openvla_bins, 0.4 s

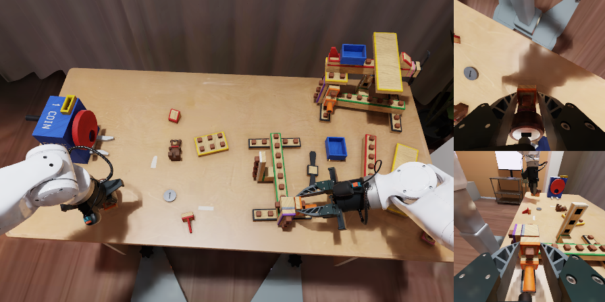R 180 131 752, -87 22 44, -1 -90 44, 30. L -312 136 804, 7 37 93, -91 40 -9, 31. Camera 829, 0 -47 -88

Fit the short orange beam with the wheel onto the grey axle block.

128 128 128 128 128 128 0 161 127 121 107 139 98 0
